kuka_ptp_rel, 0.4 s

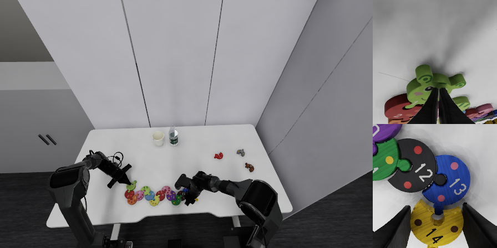R joints 47 104 -52 0 36 -10, 222 -68 28, 9 13 -99, 82 -57 0, 49. L joints 13 117 -65 -31 65 -9, 303 268 27, -19 -51 -84, 67 -69 27, 0. Camera -81 -15 880, 69 -4 -72, -5 -100 1

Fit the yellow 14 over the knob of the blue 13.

R: PTP_REL {A1 -0.09, A2 0.44, A3 0.23, A4 0.02, A5 -0.65, A6 -0.10}
R: GRIP(38.6)
L: PTP_REL {A1 0.00, A2 0.11, A3 0.04, A4 -0.03, A5 -0.13, A6 0.07}
